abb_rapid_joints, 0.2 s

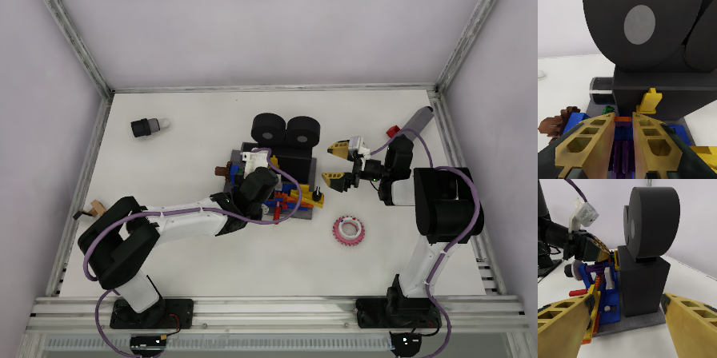R joints -1 107 40 49 -74 -15, 364 -149 133, 27 96 -9, 96 -28 -5, 79. L joints -52 95 50 10 -38 -23, 347 37 132, 88 -11 -46, -13 -99 -1, 21. Camera -159 -4 966, 49 2 -87, 0 -100 -2
T_ROB_R: MoveAbsJ [-1.0,106.7,39.9,49.5,-73.8,-14.6], vmax, fine, tool0;
T_ROB_R: g_MoveTo 79.1;
T_ROB_L: MoveAbsJ [-51.6,95.0,50.0,9.7,-38.1,-23.2], vmax, fine, tool0;
T_ROB_L: g_MoveTo 21.2;

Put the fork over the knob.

T_ROB_R: g_MoveTo 79.6;
T_ROB_L: MoveAbsJ [-51.6,95.0,49.9,9.9,-38.1,-23.2], vmax, fine, tool0;
T_ROB_L: g_MoveTo 0.0;
